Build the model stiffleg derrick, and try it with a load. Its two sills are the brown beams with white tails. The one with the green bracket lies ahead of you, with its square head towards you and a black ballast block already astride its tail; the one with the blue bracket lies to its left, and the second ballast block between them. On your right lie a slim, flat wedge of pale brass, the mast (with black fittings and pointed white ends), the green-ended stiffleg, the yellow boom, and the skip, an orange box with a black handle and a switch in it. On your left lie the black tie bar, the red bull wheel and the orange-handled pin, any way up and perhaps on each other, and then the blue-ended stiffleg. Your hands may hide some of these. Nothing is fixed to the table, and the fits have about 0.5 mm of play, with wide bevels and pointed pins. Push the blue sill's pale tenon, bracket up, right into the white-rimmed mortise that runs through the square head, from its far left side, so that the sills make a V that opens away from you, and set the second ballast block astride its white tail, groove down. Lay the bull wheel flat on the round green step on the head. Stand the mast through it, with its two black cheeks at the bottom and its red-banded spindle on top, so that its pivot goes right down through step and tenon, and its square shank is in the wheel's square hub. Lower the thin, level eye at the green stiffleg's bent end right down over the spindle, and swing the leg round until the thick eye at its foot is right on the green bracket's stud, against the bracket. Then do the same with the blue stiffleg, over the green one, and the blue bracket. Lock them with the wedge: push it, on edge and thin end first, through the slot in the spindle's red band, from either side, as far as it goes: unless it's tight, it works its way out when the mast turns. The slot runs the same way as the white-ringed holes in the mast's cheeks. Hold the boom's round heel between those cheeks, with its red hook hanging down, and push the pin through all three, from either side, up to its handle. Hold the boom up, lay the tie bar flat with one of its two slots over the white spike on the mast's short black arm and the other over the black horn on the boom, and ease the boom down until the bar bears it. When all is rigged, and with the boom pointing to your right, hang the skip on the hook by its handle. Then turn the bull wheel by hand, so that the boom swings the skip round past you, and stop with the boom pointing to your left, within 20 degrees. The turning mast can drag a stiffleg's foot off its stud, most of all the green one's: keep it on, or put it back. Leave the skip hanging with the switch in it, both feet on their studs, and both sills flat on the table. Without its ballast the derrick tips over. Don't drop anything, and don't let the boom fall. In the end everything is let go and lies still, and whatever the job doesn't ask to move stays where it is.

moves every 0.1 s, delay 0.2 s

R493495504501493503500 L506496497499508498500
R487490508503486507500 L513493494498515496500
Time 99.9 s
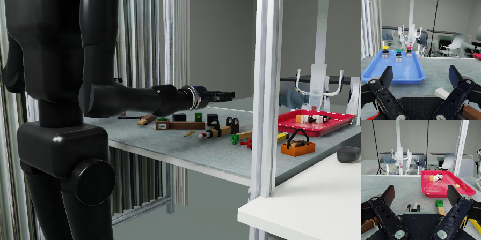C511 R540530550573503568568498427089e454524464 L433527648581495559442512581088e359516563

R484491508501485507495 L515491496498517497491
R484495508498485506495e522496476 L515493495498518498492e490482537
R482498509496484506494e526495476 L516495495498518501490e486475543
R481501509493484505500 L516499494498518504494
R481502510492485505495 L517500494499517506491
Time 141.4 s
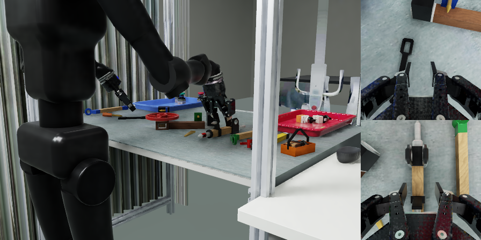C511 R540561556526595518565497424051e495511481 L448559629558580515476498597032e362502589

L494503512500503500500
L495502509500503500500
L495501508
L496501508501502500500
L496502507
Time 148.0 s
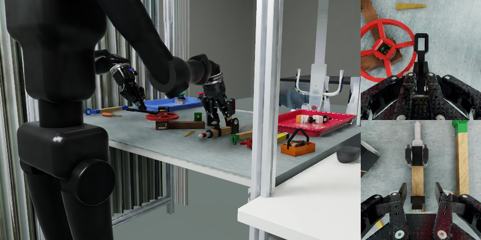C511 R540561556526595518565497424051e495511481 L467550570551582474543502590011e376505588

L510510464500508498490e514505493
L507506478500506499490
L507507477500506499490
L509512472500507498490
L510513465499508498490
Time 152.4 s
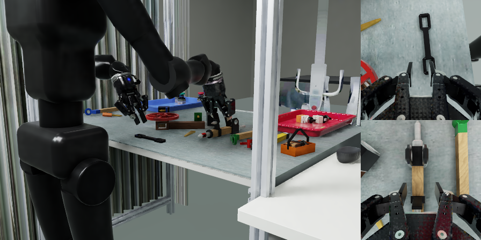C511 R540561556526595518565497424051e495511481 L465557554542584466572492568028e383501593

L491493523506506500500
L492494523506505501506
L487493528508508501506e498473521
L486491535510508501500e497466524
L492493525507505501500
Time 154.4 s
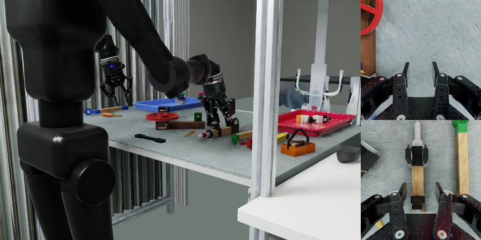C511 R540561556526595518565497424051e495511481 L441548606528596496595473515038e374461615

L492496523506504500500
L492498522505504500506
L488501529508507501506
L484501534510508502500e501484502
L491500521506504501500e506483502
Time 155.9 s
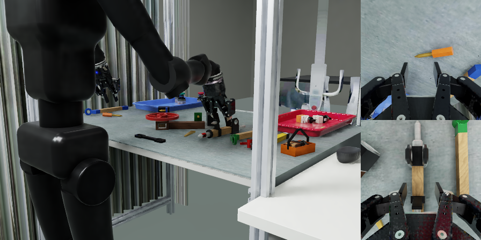C511 R540561556526595518565497424051e495511481 L422551646527594523593480470044e372449617

L484508532509508501500
L489506519505505501500
L490506519505505502500
L489508526508507501500
L485510529508507501500
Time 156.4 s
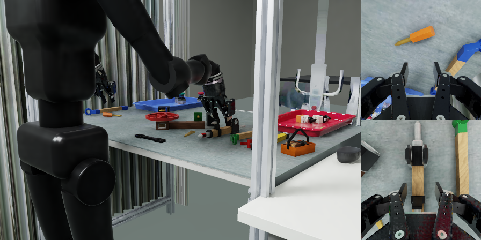C511 R540561556526595518565497424051e495511481 L417554659530590531589485456044e372452617

L489508519505505501500
L492506516505504501500
L494506516505504501500
L493506515504504501500
L495505511503503501500
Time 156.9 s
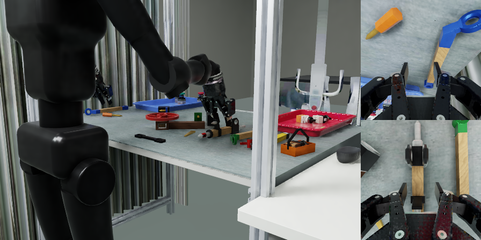C511 R540561556526595518565497424051e495511481 L411557670532587538584492447044e373457616

L495504509503502501500
L498503508503502500500
L498503507502502500500
L499503506502502500500
L498502506
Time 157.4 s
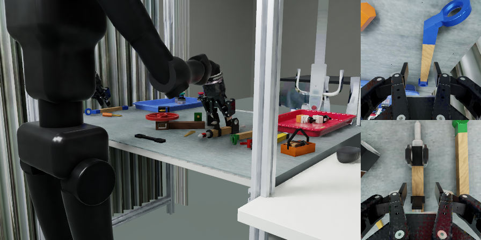C511 R540561556526595518565497424051e495511481 L409559675533585540582495443044e374461616

L499502506502502500500
L500501504
L501501502
hold
hold
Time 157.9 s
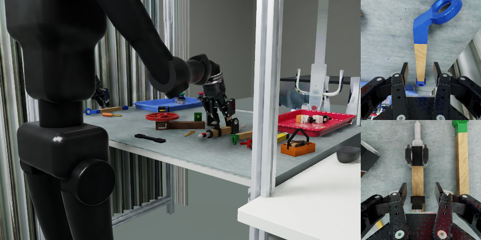C511 R540561556526595518565497424051e495511481 L408560677534585541580497441044e375463615

hold
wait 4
R502510502
R504520504499501501500
R503520504
R504514505
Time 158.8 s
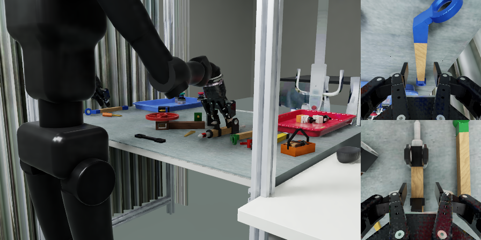C511 R541565556526595517564496424051e494511482 L408560678534584541580497441044e375464615

R502507503500500500493
R501501502500500500493
R501499501500500500485
R501499501500500500485
R500499501500500500485
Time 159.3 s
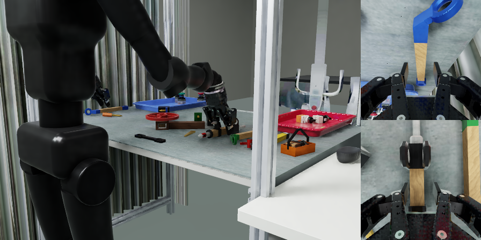C511 R541569557526595517564496424041e494511485 L408560678534584541580497441044e375464615

R500499501500500500485
R500500500500500500485
R500500500500500500485
R500500500500500500486
R500500500500500500493
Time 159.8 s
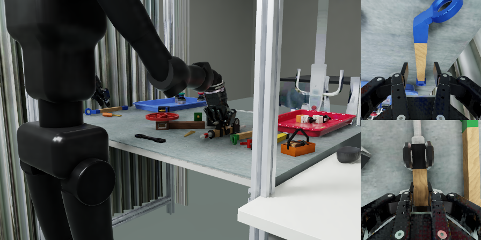C511 R541569557526595517564496424024e494511485 L408560678534584541580497441044e375464615

R500500500500500500493
R500489500500500500493
R500477500
R503471500
R503472501
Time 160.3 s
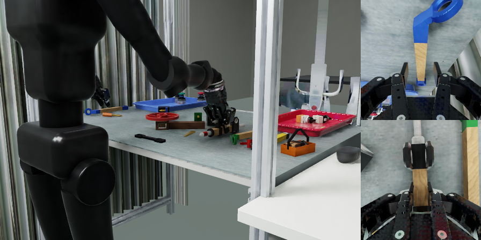C511 R541565557525596516564497423024e495511485 L408560678534584541580497441044e375464615

R502483501
R502494501
hold
hold
hold
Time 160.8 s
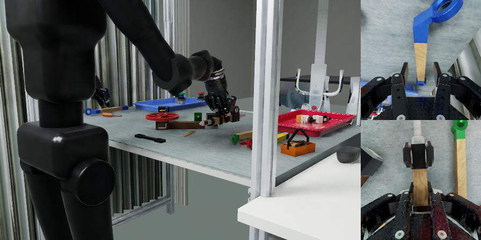C511 R541558557525595517564496424024e497509483 L408560678534584541580497441044e375464615

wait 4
R495492503505495505490
R489485506509490510490
R489482505510489511490
R488483505510489512490
R488483505509490513490
R488483505509491513490
R488482506509491514490e513490496
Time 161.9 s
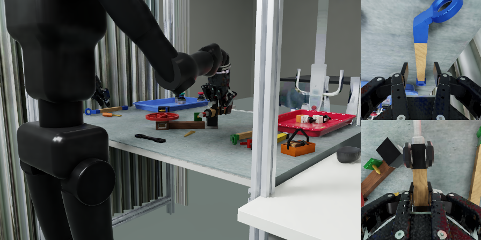C511 R533549561499593536576524440023e500508480 L408560678534584541580497441044e375464615

R488483506508491514490e515488498
R489483506506491514490
R486483507505492516490
R486483509505493517490
R485484509504493518490e512486510
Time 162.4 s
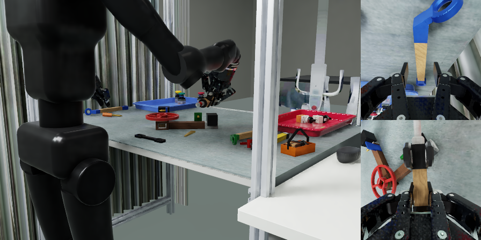C511 R525540565467583546574553458023e505504481 L408560678534584541580497441044e375464615

R485484509503495518490e513484510
R488485507501496517490
R485485508500496518490
R484485510499497519490
R484486510498499520490e505487515
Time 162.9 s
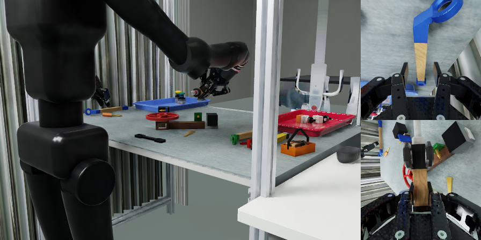C511 R517532568437564544555577467023e509498488 L408560678534584541580497441044e375464615

R484486510497500519490e507486512
R487490507494501517490
R486490507493502518490
R483491508493503518490
R484492508492503516490
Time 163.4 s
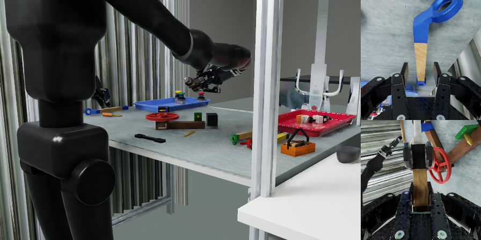C511 R509526573419541542524588460023e510494495 L408560678534584541580497441044e375464615

R484493508491504516490
R485493508491505516490
R485495507490506515490e499505494
R484496507489507514490e500506490
R486499504488507512490
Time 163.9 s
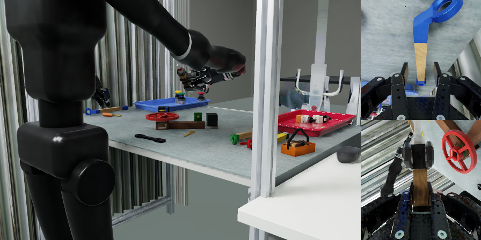C511 R501521578414522545493583445023e508495496 L408560678534584541580497441044e375464615

R486498504489508513490
R487497505488509513490
R486498505488509512490
R486498505489509511490
R486498505488509511490e491512490
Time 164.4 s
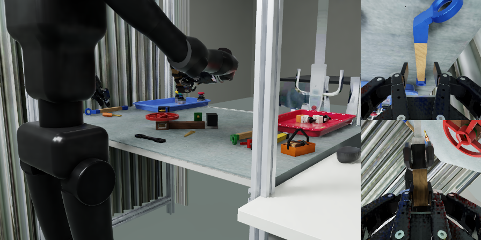C511 R495521581418516555466563430023e506499491 L408560678534584541580497441044e375464615

R486498506488510511490e500505486
R487501504487509510490
R488504502486509509490
R488503503486510507490
R488502503487510508490
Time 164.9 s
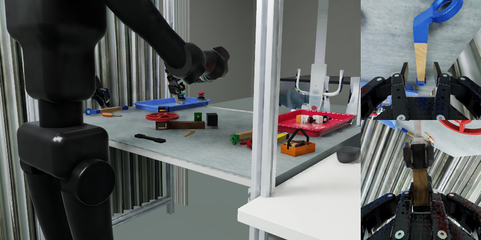C511 R490521584427516567442536428023e504503485 L408560678534584541580497441044e375464615

R488502503488510509490
R491500502493505505490e501501494
R492499502495505504490e507495493
R495501503492507504490
R491502502492506505490
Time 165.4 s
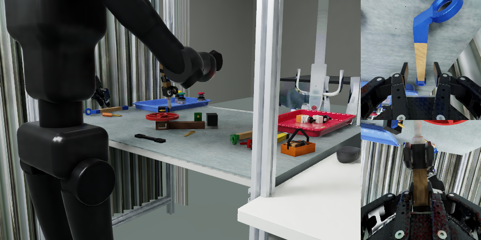C511 R486523586437522574427515433023e503505481 L408560678534584541580497441044e375464615

R492502502492506505490
R491501503493506505490e504497497
R491500503493506505490e504496497
R494501501494504503490
R496498501
